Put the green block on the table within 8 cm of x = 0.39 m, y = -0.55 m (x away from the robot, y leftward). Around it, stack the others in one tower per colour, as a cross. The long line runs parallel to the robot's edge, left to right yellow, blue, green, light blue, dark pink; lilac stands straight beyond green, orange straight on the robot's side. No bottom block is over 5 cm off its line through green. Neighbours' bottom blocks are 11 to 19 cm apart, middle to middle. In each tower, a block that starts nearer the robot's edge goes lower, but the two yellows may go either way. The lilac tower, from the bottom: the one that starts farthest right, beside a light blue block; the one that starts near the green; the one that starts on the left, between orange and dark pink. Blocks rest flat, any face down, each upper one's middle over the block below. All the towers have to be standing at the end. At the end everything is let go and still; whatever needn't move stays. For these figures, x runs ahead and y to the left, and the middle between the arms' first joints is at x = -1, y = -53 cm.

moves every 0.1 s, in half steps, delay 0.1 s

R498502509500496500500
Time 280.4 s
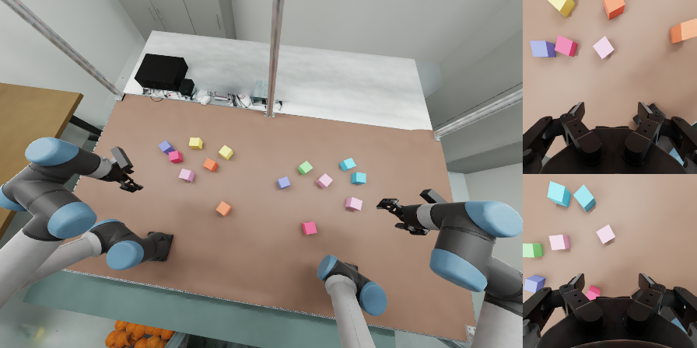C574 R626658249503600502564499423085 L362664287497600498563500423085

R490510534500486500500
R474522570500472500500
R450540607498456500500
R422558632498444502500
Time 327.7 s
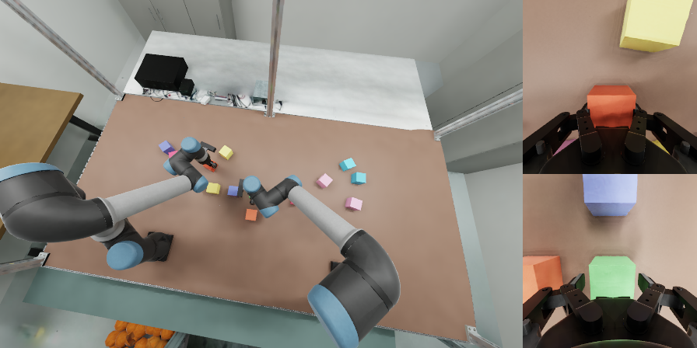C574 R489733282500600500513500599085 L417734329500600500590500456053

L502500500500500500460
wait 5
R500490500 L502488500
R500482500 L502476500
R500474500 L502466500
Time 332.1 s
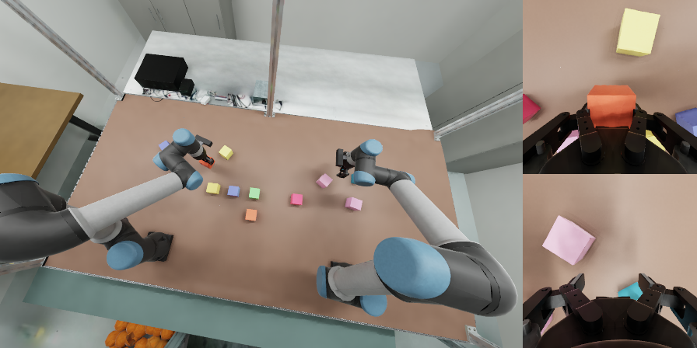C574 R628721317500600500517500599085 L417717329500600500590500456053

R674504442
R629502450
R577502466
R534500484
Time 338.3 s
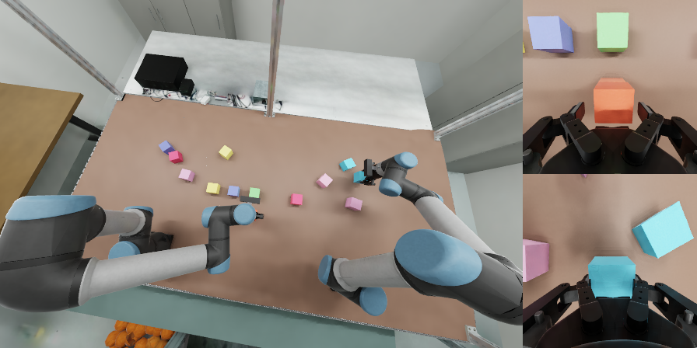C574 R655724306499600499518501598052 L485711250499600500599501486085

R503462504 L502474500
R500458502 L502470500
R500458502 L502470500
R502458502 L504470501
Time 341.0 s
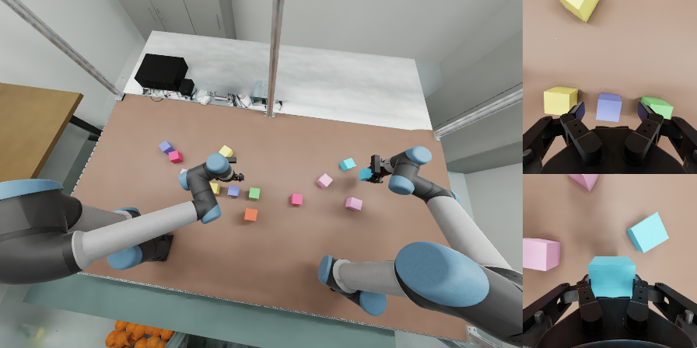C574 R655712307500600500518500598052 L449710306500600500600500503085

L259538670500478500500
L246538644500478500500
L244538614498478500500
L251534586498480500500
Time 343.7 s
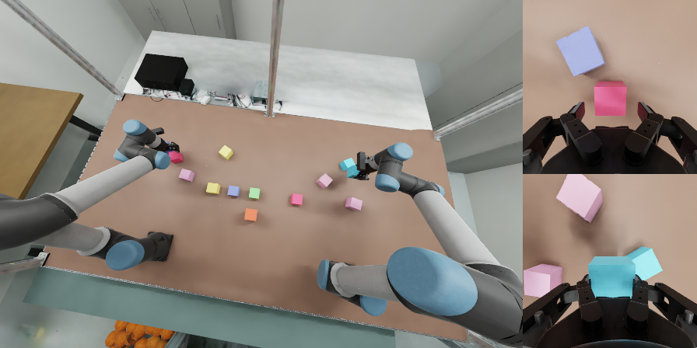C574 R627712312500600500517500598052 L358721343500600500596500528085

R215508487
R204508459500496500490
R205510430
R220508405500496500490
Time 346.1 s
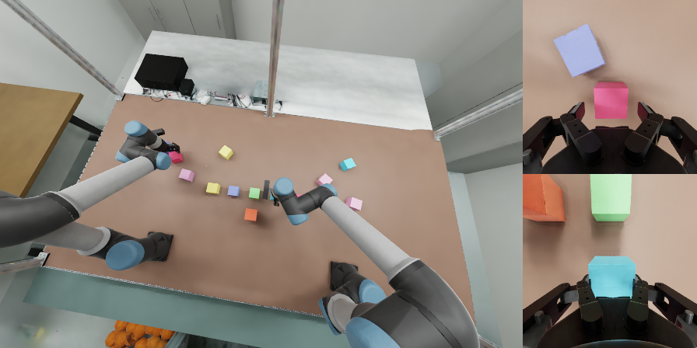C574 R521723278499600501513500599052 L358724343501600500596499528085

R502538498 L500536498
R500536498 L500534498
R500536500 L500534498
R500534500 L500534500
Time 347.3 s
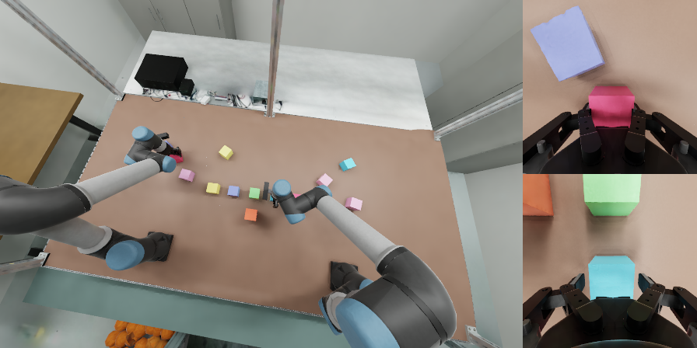C574 R522733278500600500513500599085 L358734343500600500596500528050

L500500500500500500460
L500500500500500500460
hold
hold
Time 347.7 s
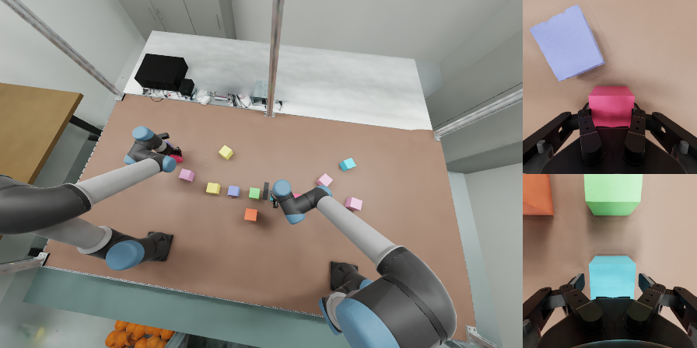C574 R522733278500600500513500599085 L358734343501600500596500528050

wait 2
R500492500 L500488500
R500484500 L500476500
R500478500 L500466500
R500474502 L500464502
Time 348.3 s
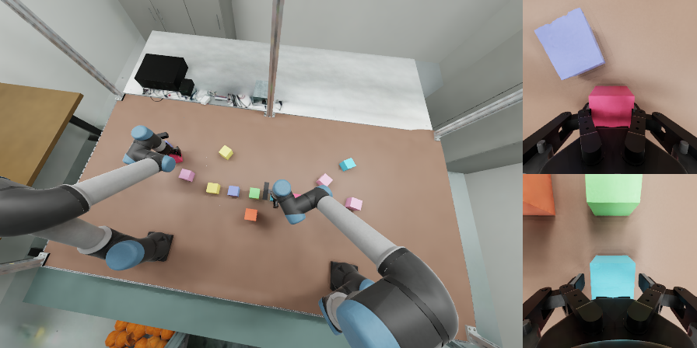C574 R522731278500600499513501599085 L358731343500600499596500528050

R500472502 L500464502
R498474502 L501466504
R498474502 L500466502
R500474502 L501464504
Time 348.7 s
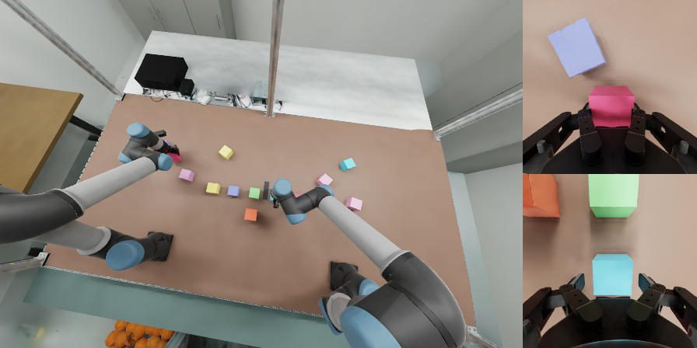C574 R522728278500600499513501599085 L358726343500600499596500528050

R500470502 L500462502
R500472502 L501460504
R498470502 L500460502
R500472502 L501462504
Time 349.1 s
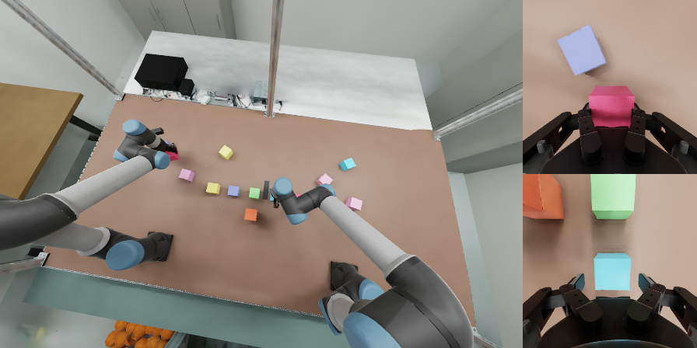C574 R522724278500600499513501599085 L358720343500600499596500528050

R500472502 L500466502
R500482502 L500478502
R500488502 L500488502
R500494502 L500494502
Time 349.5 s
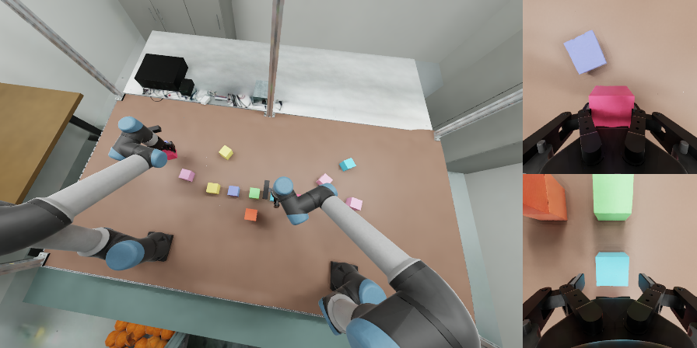C574 R522721278500600499513501599085 L358716343500600499596500528050

R500494502 L500494502
R500494502 L500496502
R500494502
R500496502
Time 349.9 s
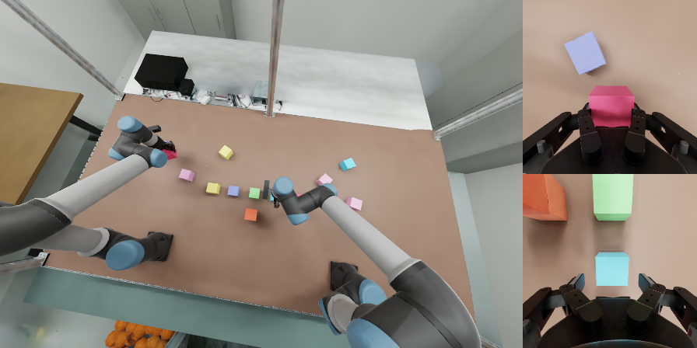C574 R522721278500600500513500599085 L358715343501600500596499528050

hold
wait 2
R511498506
R546498520500502500500
R596496537500506500500
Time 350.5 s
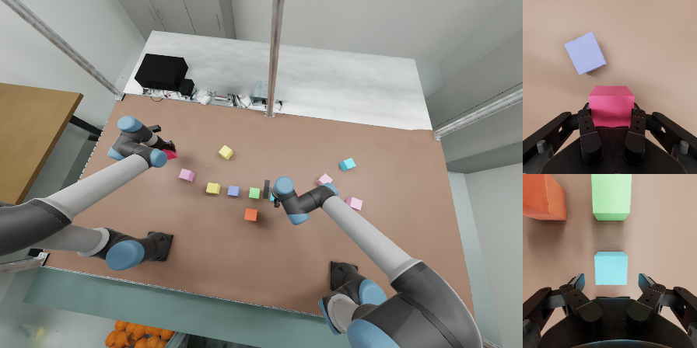C574 R524720279500600500513500599085 L358715343501600500596500528050

R649496550500508500500
R693496552500510500500
R725498542500510500500
R746498524500512500500
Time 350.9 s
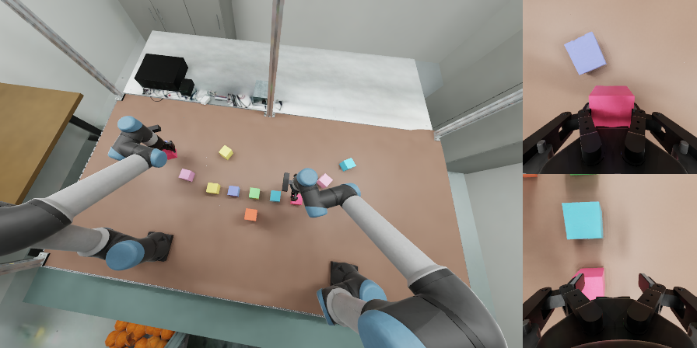C574 R556719288500600500519500598085 L358715343501600500596500528050

R754500500500514500500
R752502476500514500500
R739504452500514500500
R720504433500512500500
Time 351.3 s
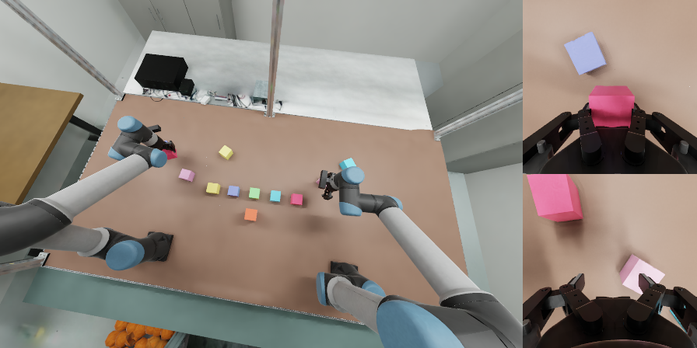C574 R603719286500600500527500596085 L358715343501600500596500528050

R691506420500512500500
R658508418500510500500
R624508424500510500500
R588508439500508500500
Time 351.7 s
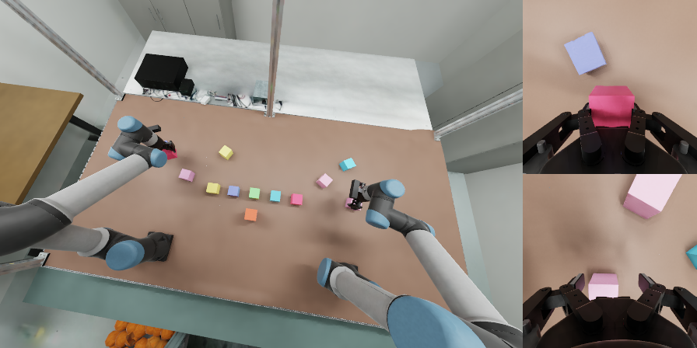C574 R634720271500600500534500594085 L358715343501600500596500528050

R552506460
R521504482
R503502495
hold
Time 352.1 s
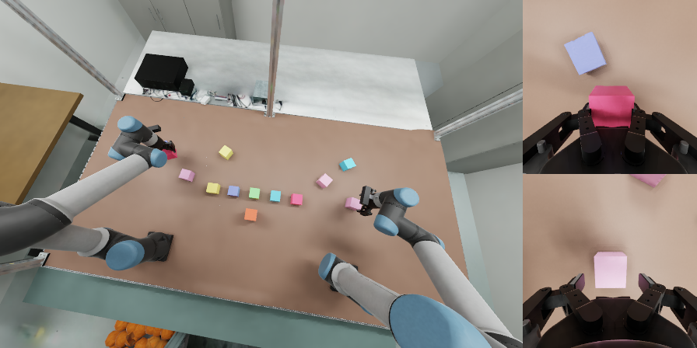C574 R640721267500600500536500593085 L358715343501600500596500528050

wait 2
L511498506
L547494522500502500490
L599490543500506500490
L663486558500510500490
L719482562500514500490
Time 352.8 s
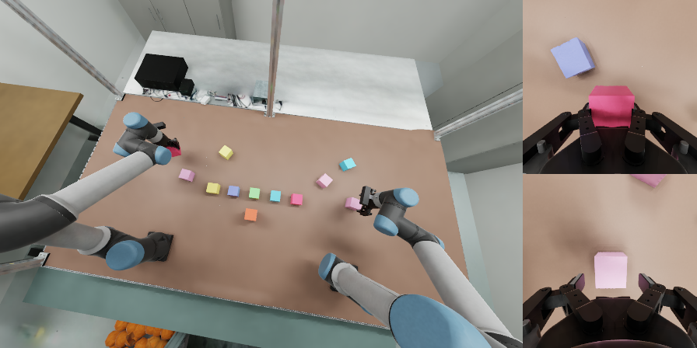C574 R640721267500600500536500593085 L372713350501600500597499526050

L770480552500516502490
L815480530498520502490
L717490509498514500490
L735490484498514500490
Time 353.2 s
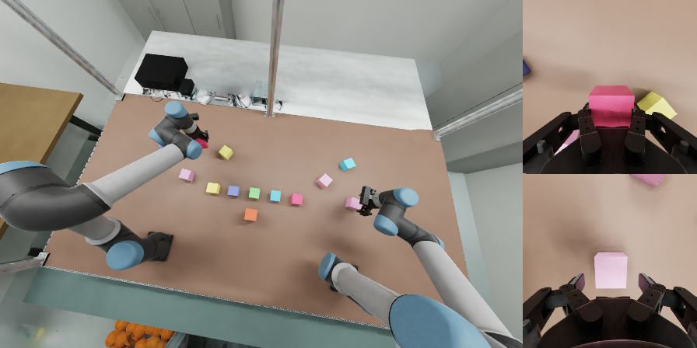C574 R640721267500600500536500593085 L420709358500600500599500517050

L782490453500516500490
L750492454500514500490
L750498422500516500490
L777496382500516500490
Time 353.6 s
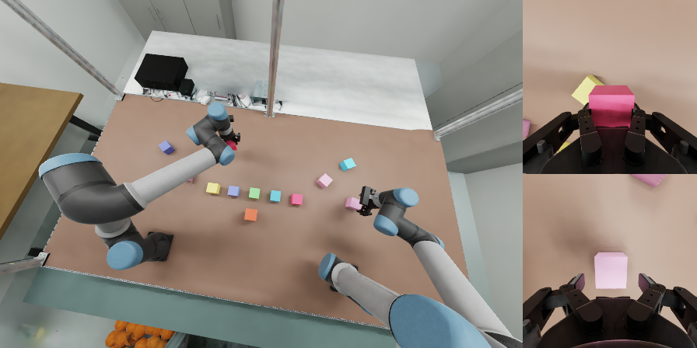C574 R640721267500600500536500593085 L458707352501600500600499510050

L745498392500514502490
L725502365498514502490
L735502329498516502490
L706504347500514500490
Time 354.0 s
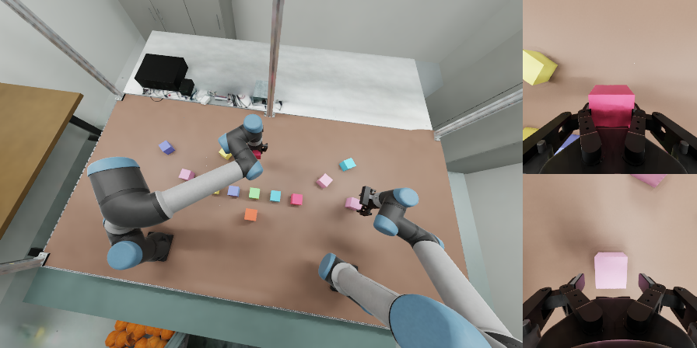C574 R640721267500600500536500593085 L507705328500600500600500500050

L675506336500514500490
L669506315500514500490
L649506335500512500490
L614510347500510502490
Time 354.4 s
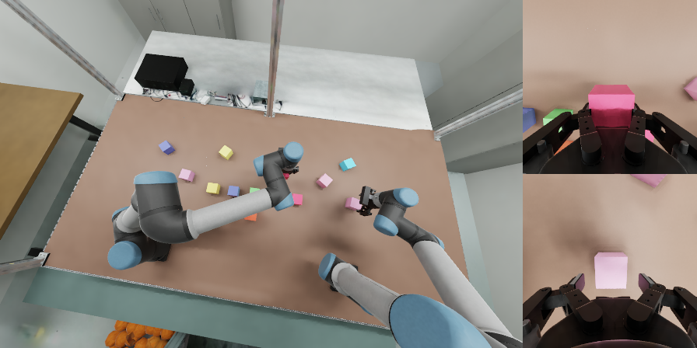C574 R640721267500600500536500593085 L537705299501600500600499493050

L599510350500510502490
L609510328498510502490
L562510385498508500490
L530510440
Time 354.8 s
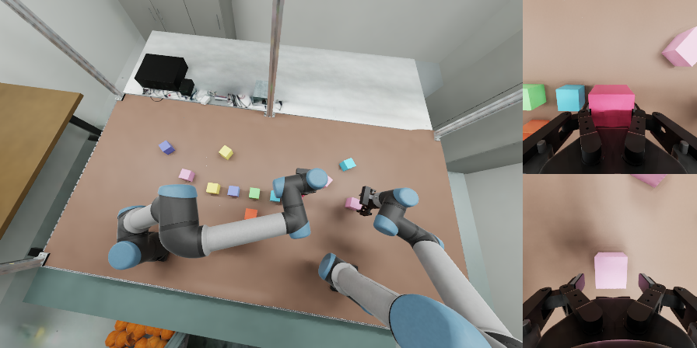C574 R640721267500600500536500593085 L552705277500600500599500488050

L509508474
L507506482
L505506483
L505506483
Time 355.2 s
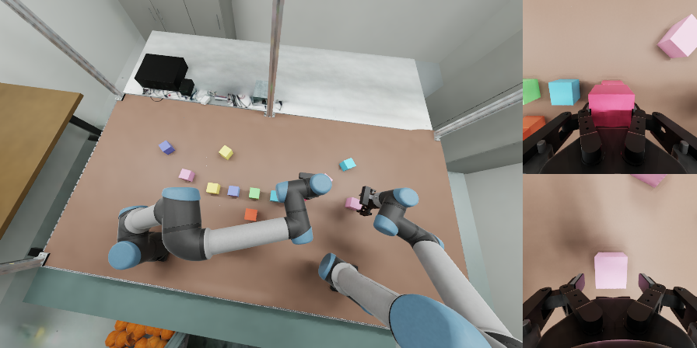C574 R640721267500600500536500593085 L553706275500600500599499487050

L504504487
L503502493
L501502496
hold
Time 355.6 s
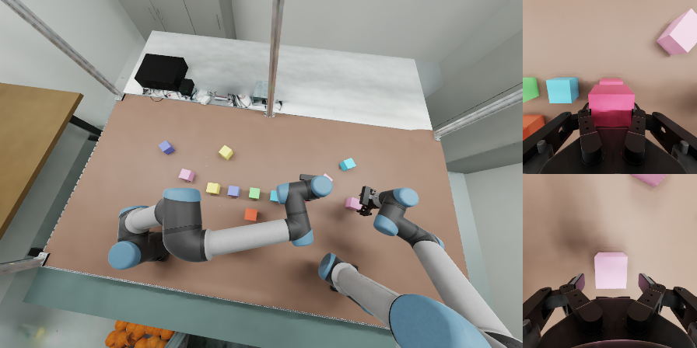C574 R640721267500600500536500593085 L554706274500600500599500487050

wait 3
R500512500 L499512496
R500522500 L499524494
R500532500 L499532494
R500532500 L500530498
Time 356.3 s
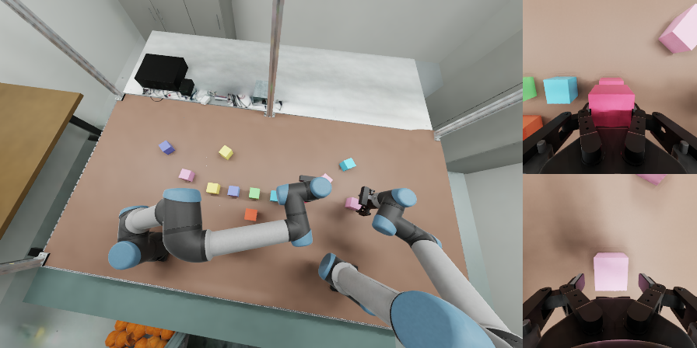C574 R640724267500600500536500593085 L554709273500600499599500487050

R500534500 L500532500
R500532500 L500534500
R500532500 L500536500
R500530500 L500536500
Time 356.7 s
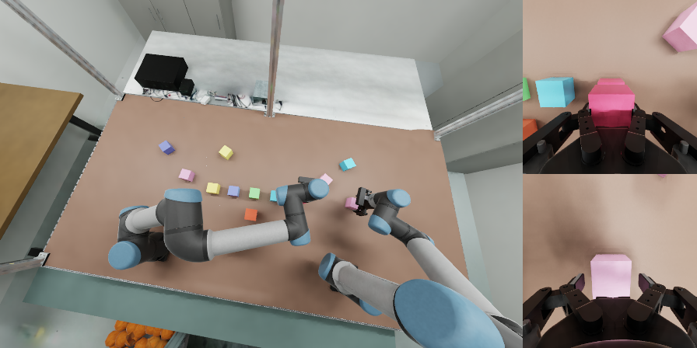C574 R640730267500600500536500593085 L554715273500600500599499487050

R500524500 L498528500
R500516500 L498520500
R500508500500500500460 L498510500500500500535
R500502500500500500460 L500504500500500500535
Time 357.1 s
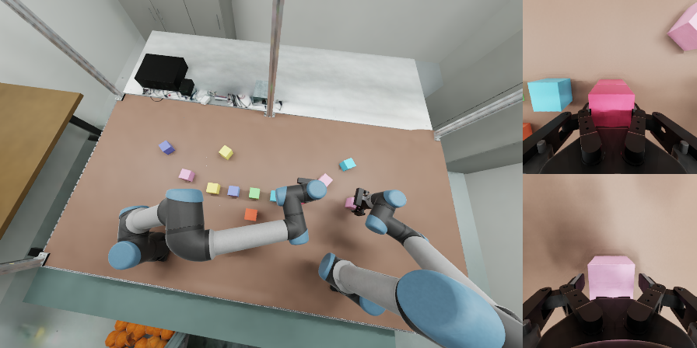C574 R640734267500600500536500593083 L554719273500600500599499487050

R500500500500500500460 L500502500500500502535
R500500500500500500460 L500500500500500502528
R500500500500500500460 L500500500500500500516
R500500500500500500460
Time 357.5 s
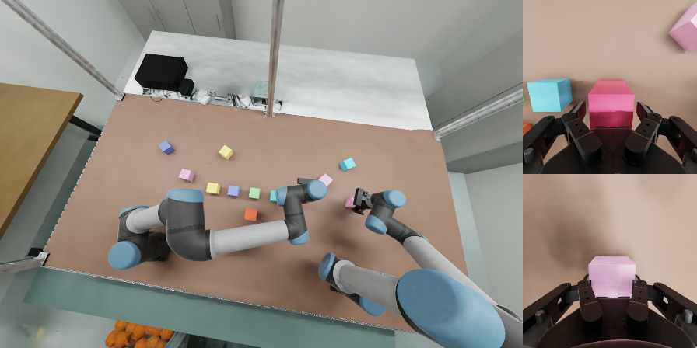C574 R640734267500600500536500593050 L554719272500600500599500487085

R500500500500500500460
R500500500500500500460
hold
hold
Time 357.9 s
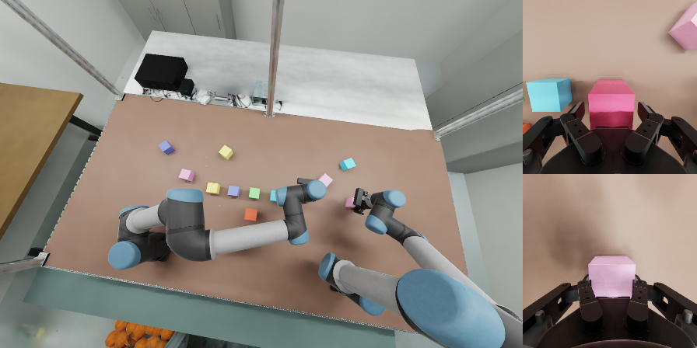C574 R640734267500600500536500593050 L554719272500600499599500487085

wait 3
R500488500 L500492502
R500476500 L500484502
R502466500 L500480500
R502464502 L498478500
R502464502 L500478502
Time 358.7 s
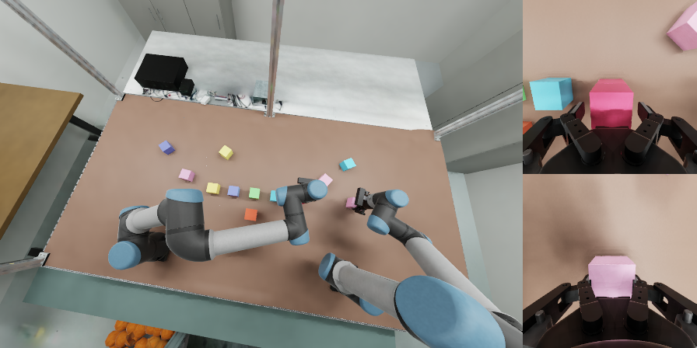C574 R640729266500600499536501593050 L553717272500600499599500487085

R502464502 L500476502
R502464502 L500478502
R502466502 L498482500
R503466504 L500480502
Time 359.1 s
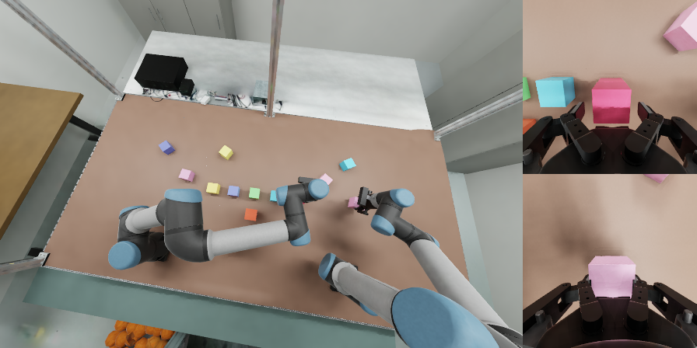C574 R640724266500600499536501593050 L553713272500600499599500487085

R502466502 L500478502
R503464504 L500478502
R502462502 L500478502
R503462504 L500478502
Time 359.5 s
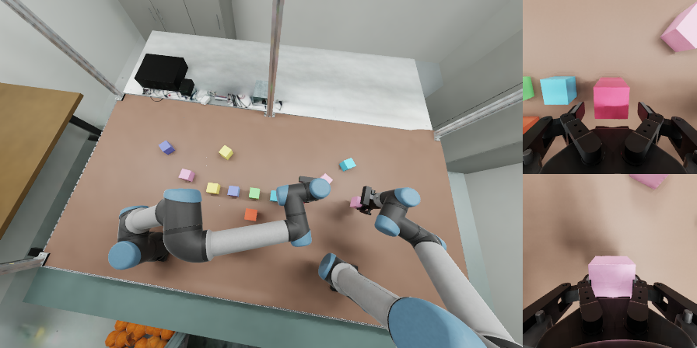C574 R640718266500600499536501593050 L554710272500600499599500487085

R502462502 L500476502
R502466502 L500480500
R502478502 L500486502
R502490502 L500494502
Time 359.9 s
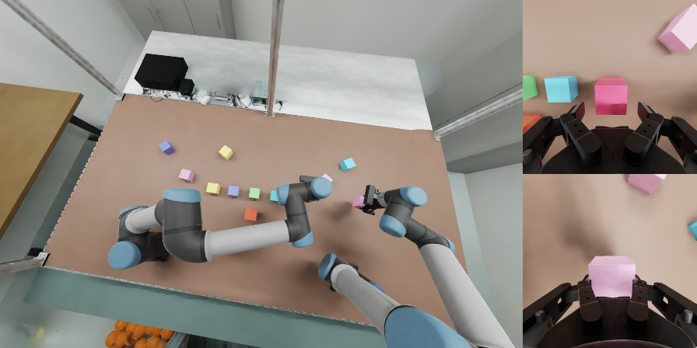C574 R640713266500600499536501593050 L554707272500600499599500487085

R502496502 L500496502
R502496502
R502496502
R502496502
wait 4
L491500516500498500500
L469502563500494500500
L432506628500486500500
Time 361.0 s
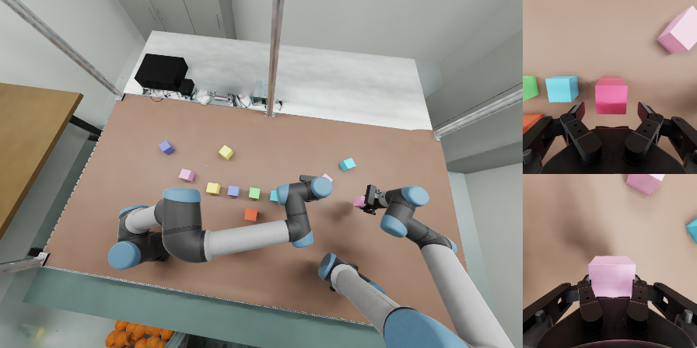C574 R640712266500600500536500593050 L552706275500600500599500488085

L386510698500480500500
L335514744500474500500
L379510671500482500500
L344512683500478500500
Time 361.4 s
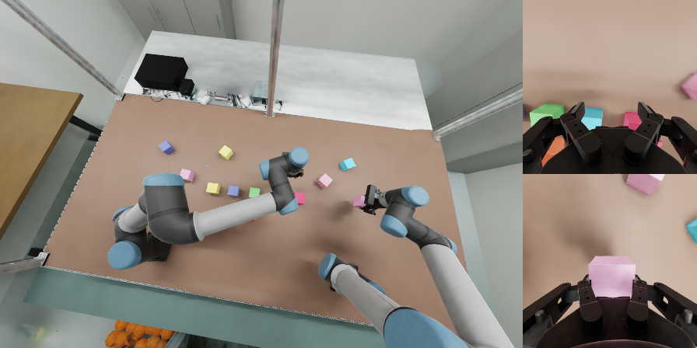C574 R640712266500600500536500593050 L529708311500600500600500501085

L287516712500474500500
L308516684500476500500
L279516670500474500500
L221522673500470500500
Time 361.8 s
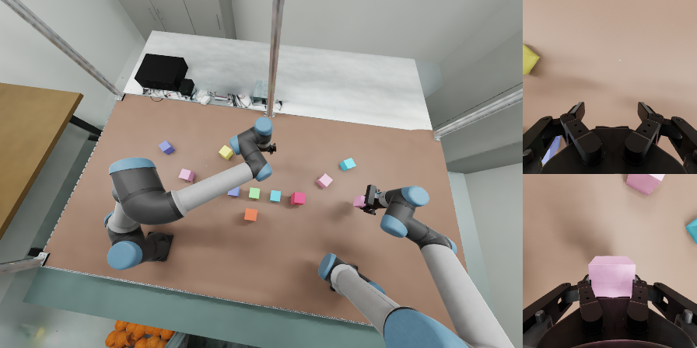C574 R640712266500600500536500593050 L499710340500600500599500513085

L253518649500474500500
L239516619500474500500
L191522601500468500500
L227520584500472500500
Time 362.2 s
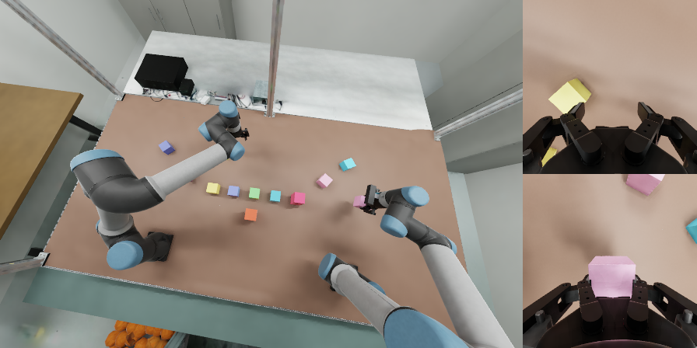C574 R640712266500600500536500593050 L444713367500600500595500532085

L232520549500474500500
L207524523500472500500
L245522516500476500500
L270518489500476500500
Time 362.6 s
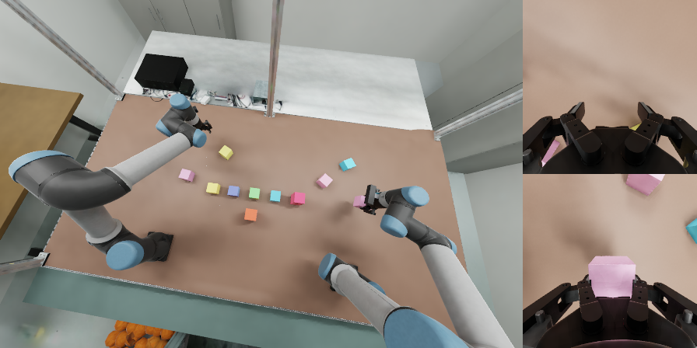C574 R640712266500600500536500593050 L394717373500600500588499548085

L264520468500476500500
L295518468498478500500
L332516460500482500500
L347518453500484500500
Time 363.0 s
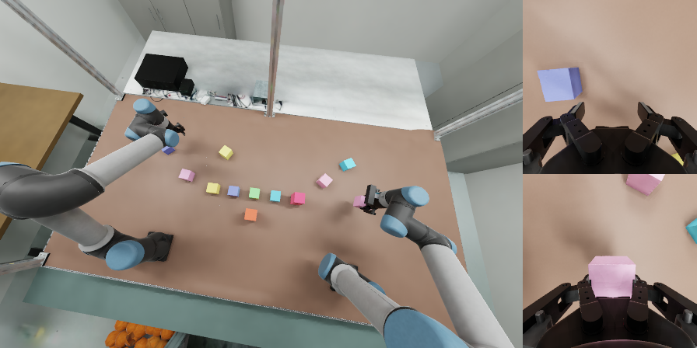C574 R640712266500600500536500593050 L363719369500600500582500557085

L328520440500482500500
L397512460500488500500
L454506480498494500500
L484504493
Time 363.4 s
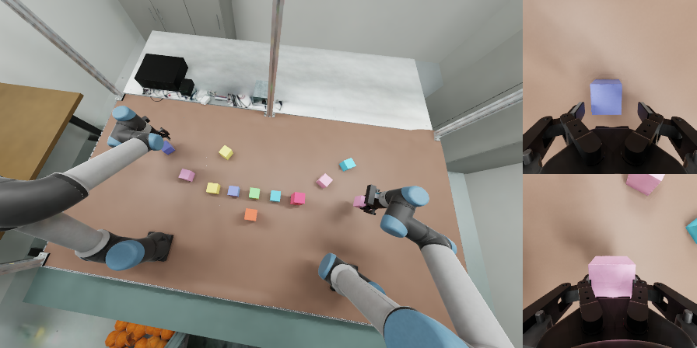C574 R640712266500600500536500593050 L341721361500600500577500564085

L491504498
L491506498
L493506497
L493506497
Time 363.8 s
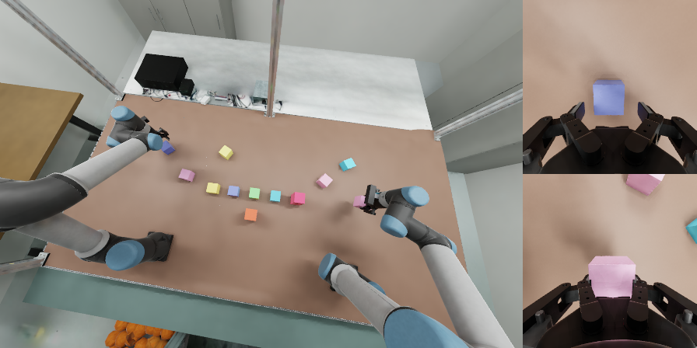C574 R640712266500600500536500593050 L341721361500600500577500564085

L496504499
L496504499
hold
hold
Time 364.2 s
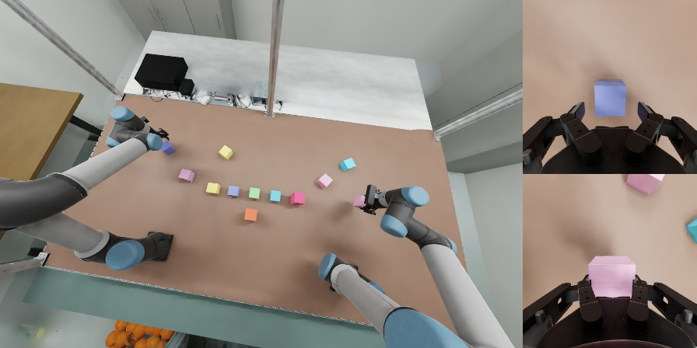C574 R640712266500600500536500593050 L340721361500600500577500564085

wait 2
R498498509
R485494531500498500490
R465488563500496500490
R436484597500494500490
R407482625500492500490
